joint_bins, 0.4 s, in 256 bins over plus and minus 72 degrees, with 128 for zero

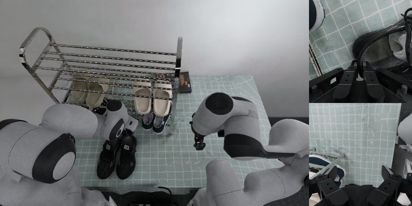R joints 100 -97 -34 -155 -48 66 125, 232 -210 353, 15 2 -99, -99 -1 -15, 85. L joints -75 0 51 -157 -2 159 46, 366 133 87, 3 -3 -100, -92 40 -4, 7. Camera -84 -36 1091, 55 0 -83, -2 -100 -1

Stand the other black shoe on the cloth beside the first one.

134 137 123 127 120 140 132 220 128 127 128 128 132 127 125 84
